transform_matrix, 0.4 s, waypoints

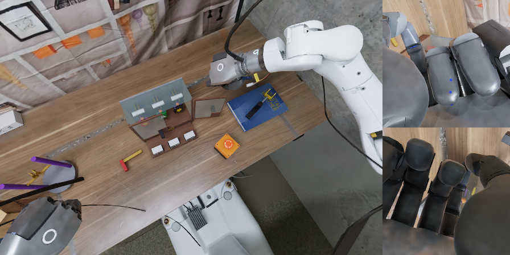R 604 -241 240, 21 -27 -94, -79 -62 0, 0, tips -38 -155 231, -40 -161 231, -11 -127 172, 11 -127 167, 23 -134 139. L 453 295 334, 61 43 -67, 57 -82 -1, 0, tips -61 160 214, -64 167 216, -32 148 128, -13 151 125, 2 166 111. Camera 351 12 776, 29 -16 -94, -47 -88 0
right matrix: 0.581 -0.786 0.211 0.604 -0.738 -0.618 -0.270 -0.241 0.343 0.001 -0.939 0.240; gripper: 0.000; thumb: -0.038 -0.155 0.231; index: -0.040 -0.161 0.231; middle: -0.011 -0.127 0.172; ring: 0.011 -0.127 0.167; little: 0.023 -0.134 0.139
left matrix: 0.550 0.573 0.607 0.453 0.380 -0.819 0.429 0.295 0.744 -0.006 -0.668 0.334; gripper: 0.000; thumb: -0.061 0.160 0.214; index: -0.064 0.167 0.216; middle: -0.032 0.148 0.128; ring: -0.013 0.151 0.125; little: 0.002 0.166 0.111

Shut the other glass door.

right matrix: 0.584 -0.784 0.211 0.592 -0.736 -0.621 -0.270 -0.236 0.343 0.002 -0.939 0.211; index: -0.040 -0.162 0.231
left matrix: 0.549 0.574 0.608 0.453 0.379 -0.819 0.431 0.295 0.745 -0.006 -0.667 0.335; index: -0.064 0.166 0.216
